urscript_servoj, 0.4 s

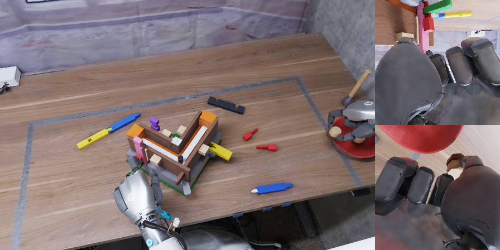R joints -90 -67 27 -82 -21 40 22, 438 -472 108, 6 20 -98, -100 -6 -7, 29, tips -31 -139 247, -31 -179 250, -8 -135 151, 11 -139 143, 32 -146 135. L joints 86 16 41 -127 68 54 28, 421 120 158, 77 -18 -61, 54 70 47, 26, tips -21 150 239, -20 183 240, 0 141 147, 18 144 139, 35 150 128. Camera 48 86 883, 55 -12 -83, -21 -98 0
servoj([-1.5624, -1.1767, 0.4799, -1.4292, -0.3603, 0.6934, 0.3829]) # right
rq_move(178) # right
set_thumb([-0.031, -0.139, 0.247]) # right
set_index([-0.031, -0.179, 0.250]) # right
set_middle([-0.008, -0.135, 0.151]) # right
set_ring([0.011, -0.139, 0.143]) # right
set_little([0.032, -0.146, 0.135]) # right
servoj([1.5012, 0.2827, 0.7234, -2.2217, 1.1844, 0.9417, 0.4824]) # left
rq_move(186) # left
set_thumb([-0.021, 0.150, 0.239]) # left
set_index([-0.020, 0.183, 0.240]) # left
set_middle([0.000, 0.141, 0.147]) # left
set_ring([0.018, 0.144, 0.139]) # left
set_little([0.035, 0.150, 0.128]) # left

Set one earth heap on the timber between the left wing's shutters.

servoj([-1.5889, -1.1831, 0.4929, -1.6103, -0.2999, 0.5785, 0.4738]) # right
rq_move(255) # right
set_index([-0.031, -0.180, 0.250]) # right
rq_move(189) # left
set_ring([0.018, 0.145, 0.138]) # left
